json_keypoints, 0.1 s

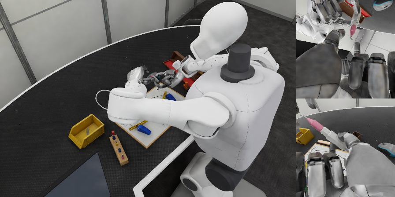R 476 -59 181, 82 57 6, 44 -69 57, 18, tips -49 -83 194, -48 -110 195, -28 -79 95, -8 -80 88, 11 -87 81. L 472 -9 242, 1 -78 -63, 95 -18 24, 36, tips -51 77 191, -50 123 192, -26 85 90, -5 87 85, 13 92 75. Camera -201 729 1111, 47 -50 -73, -73 -68 0
{"right": {"points": [377.6, -127.1, 173.7, 467.6, -45.5, 170.6, 484.2, -71.8, 192.2], "thumb": [-49.4, -83.4, 193.7], "index": [-47.7, -110.5, 194.6], "middle": [-28.1, -78.8, 94.6], "ring": [-7.5, -80.3, 88.3], "little": [11.3, -86.5, 80.8]}, "left": {"points": [470.7, 84.7, 317.1, 498.7, -14.0, 248.7, 445.3, -3.7, 235.0], "thumb": [-50.7, 76.6, 191.3], "index": [-50.0, 123.1, 192.3], "middle": [-26.5, 84.7, 90.4], "ring": [-5.0, 87.2, 84.7], "little": [12.6, 92.4, 75.1]}}

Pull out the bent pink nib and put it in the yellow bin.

{"right": {"points": [377.7, -127.3, 173.9, 471.5, -51.9, 175.9, 480.3, -65.7, 187.3], "thumb": [-49.6, -83.0, 194.0], "index": [-47.6, -110.2, 194.5]}, "left": {"points": [471.8, 73.2, 303.2, 499.0, -25.3, 234.7, 446.9, -15.3, 221.4], "thumb": [-50.9, 76.3, 191.4], "index": [-50.0, 123.0, 192.2]}}
